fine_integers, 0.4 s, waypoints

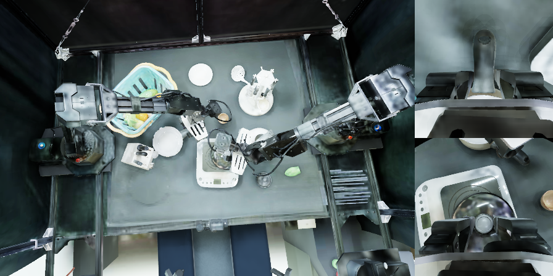R -66 -55 68, 17 48 -86, 94 -34 0, 27. L 38 83 23, -8 15 -98, -90 -43 0, 27. Camera -213 21 964, 23 -1 -97, -8 -100 -1
-6591,-5496,6798,-22695,-15855,-6185,2717,3792,8339,2297,-25745,16231,2274,2692

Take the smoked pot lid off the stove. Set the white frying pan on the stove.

-10403,4208,10555,-21206,-17388,-5729,0,11963,1024,9003,-28542,11410,2518,0
